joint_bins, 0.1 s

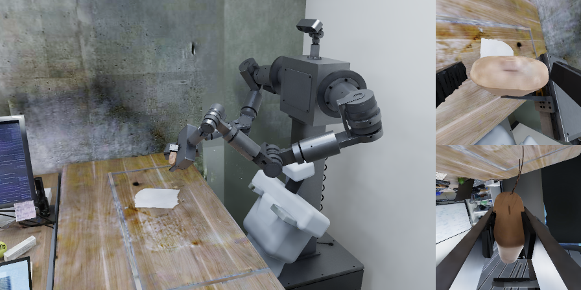R joints 141 -114 -40 -46 26 56 95, 659 88 232, 45 87 -18, -86 48 16, 22. L joints 26 98 -87 -63 -23 92 -22, 684 116 271, 31 -68 -66, -29 -73 62, 96. Camera 1023 1617 893, -32 -88 -34, -94 34 0

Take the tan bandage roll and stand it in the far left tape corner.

128 128 128 128 128 128 128 31 128 128 128 128 128 128 128 255
